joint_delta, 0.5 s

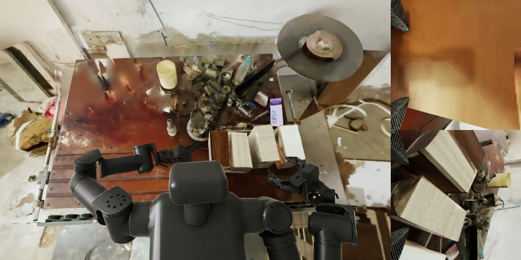R joints 74 -11 -73 -156 -46 27 52, 210 -339 211, 70 43 -57, 53 -85 1, 92. L joints -55 50 -103 -108 43 -14 -15, 279 -89 49, 0 -96 -27, -100 0 0, 95. Camera -10 -4 1156, 38 0 -93, -4 -100 -1

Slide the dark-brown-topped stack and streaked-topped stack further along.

R576553609525551357476499 L500479503502503511510500
